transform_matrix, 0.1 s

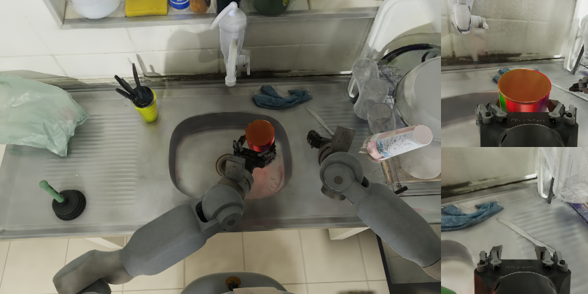R 536 -280 62, 68 -19 -70, -30 -95 -3, 60. L 512 -79 95, 80 -42 -43, -40 -90 15, 82. Camera 100 56 955, 41 -1 -91, -4 -100 0
right matrix: 0.663 -0.303 0.685 0.536 -0.236 -0.953 -0.193 -0.280 0.711 -0.033 -0.703 0.062; gripper: 0.060
left matrix: 0.452 -0.403 0.796 0.512 -0.057 -0.904 -0.424 -0.079 0.890 0.146 -0.432 0.095; gripper: 0.082

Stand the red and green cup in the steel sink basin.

right matrix: 0.672 -0.296 0.679 0.540 -0.212 -0.955 -0.207 -0.284 0.710 -0.005 -0.705 0.056; gripper: 0.059
left matrix: 0.443 -0.410 0.797 0.515 -0.091 -0.905 -0.415 -0.082 0.892 0.111 -0.438 0.086; gripper: 0.072
